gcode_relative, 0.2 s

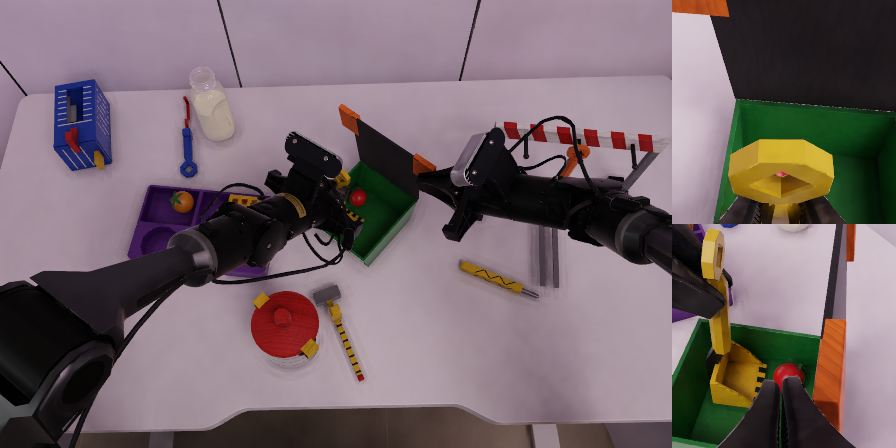R 386 -100 171, 45 76 -47, 86 -51 -1, 0. L 400 20 129, 61 -46 -65, -59 -81 1, 14. Camera -6 7 850, 44 2 -90, -1 -100 -3

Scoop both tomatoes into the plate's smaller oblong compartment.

T2 G91 G1 X0.0 Y0.2 Z-0.8 A0.0 B0.0 C0.0 S0.0
